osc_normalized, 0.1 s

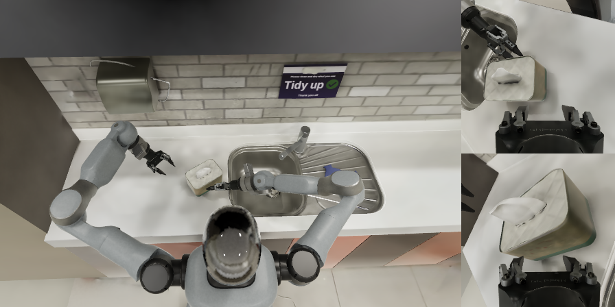R 453 73 48, 19 81 -56, 39 -58 -71, 69. L 500 269 158, -5 -49 -87, -51 76 -40, 57. Camera -193 17 1281, 57 -3 -82, -4 -100 1

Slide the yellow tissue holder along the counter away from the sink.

[-0.003, 0.001, 0.001, 0.000, 0.000, 0.000, -0.37, -0.011, -0.006, -0.005, 0.004, 0.004, 0.000, -0.12]
